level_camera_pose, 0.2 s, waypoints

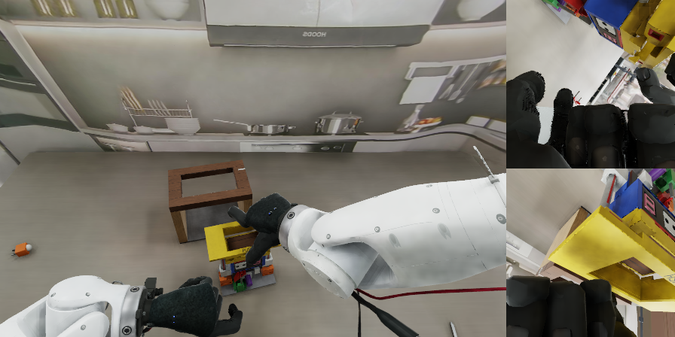R 10 513 337, -33 94 -5, 28 4 -96, 68, tips -45 -105 182, -39 -196 184, -15 -132 119, 0 -126 108, 13 -127 98. L -46 570 201, 39 91 16, 90 -41 15, 19, tips -7 141 187, -8 169 181, -9 142 118, 2 139 106, 16 129 87. Camera 694, 1 69 72, 100 -1 0
R503628334467594495528504404068t500500500i500500500m500500500r500500500l500500500 L488643300539591516590459515019t500500500i500500500m500500500r500500500l500500500

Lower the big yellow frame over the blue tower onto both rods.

R503631334467594494528503404062 L488643300539591517590459516018
